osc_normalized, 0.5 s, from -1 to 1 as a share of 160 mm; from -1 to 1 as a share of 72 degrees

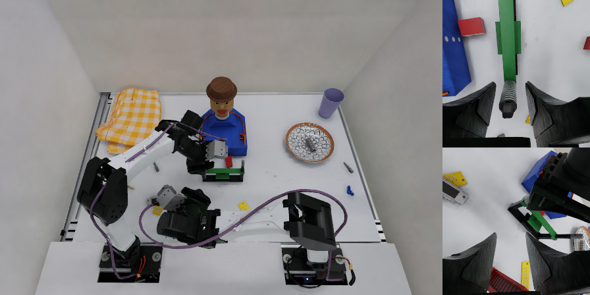R 172 91 132, 86 27 -44, 50 -64 58, 43. L 294 64 103, -1 -55 -84, -100 2 0, 47. Camera -139 -17 935, 53 2 -85, 1 -100 -2

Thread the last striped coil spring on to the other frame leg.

[0.000, 0.000, 0.000, 0.000, 0.000, 0.000, 0.29, -0.001, 0.093, 0.129, 0.000, -0.003, 0.003, 0.00]
